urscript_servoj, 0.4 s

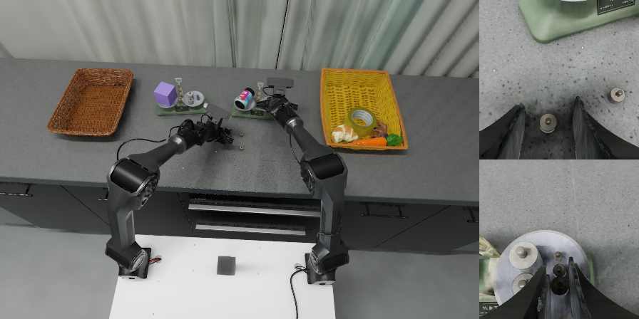R joints 19 120 -98 -28 32 44, 551 -156 64, 71 -3 -70, -5 -100 -1, 13. L joints -29 113 -78 -5 16 1, 453 36 20, 62 -34 -71, -49 -87 -1, 40. Camera -174 -18 882, 51 -1 -86, 2 -100 2
servoj([0.3326, 2.0891, -1.7168, -0.4815, 0.5570, 0.7753]) # right
rq_move(221) # right
servoj([-0.5049, 1.9718, -1.3541, -0.0893, 0.2756, 0.0243]) # left
rq_move(150) # left

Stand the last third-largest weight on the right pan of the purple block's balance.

servoj([0.3335, 2.0846, -1.7112, -0.4847, 0.5553, 0.7787]) # right
rq_move(182) # right
servoj([-0.5047, 1.9682, -1.3595, -0.0873, 0.2843, 0.0222]) # left
rq_move(229) # left
